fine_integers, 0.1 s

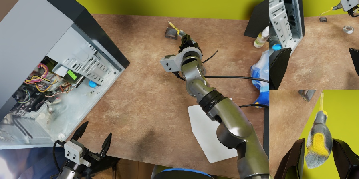R 464 21 126, 78 10 -62, 54 40 74, 34. L 161 283 185, 90 -34 -28, -35 -94 3, 82. Camera 149 1 866, 19 24 -95, 6 -97 -24
46367,2066,12571,12321,19971,7130,3429,16061,28315,18502,23064,-3839,17193,8179

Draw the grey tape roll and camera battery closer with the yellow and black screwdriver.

46308,1705,11045,12359,19866,7096,0,16058,28319,18505,23068,-3841,17193,8180
